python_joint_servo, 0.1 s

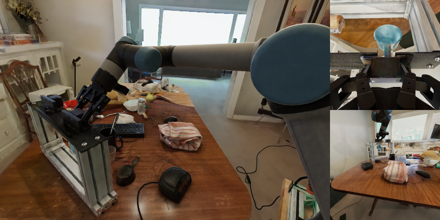R joints -181 -54 62 -97 -45 88, 738 300 300, -1 71 -71, -100 -1 0, 49. Camera 248 503 563, 54 -72 -44, -78 -63 8
arm.servo_j([-3.153, -0.940, 1.078, -1.687, -0.787, 1.544])
arm.gripper.move(0.049)

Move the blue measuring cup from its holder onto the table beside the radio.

arm.servo_j([-3.157, -0.944, 1.058, -1.659, -0.787, 1.537])
arm.gripper.move(0.009)
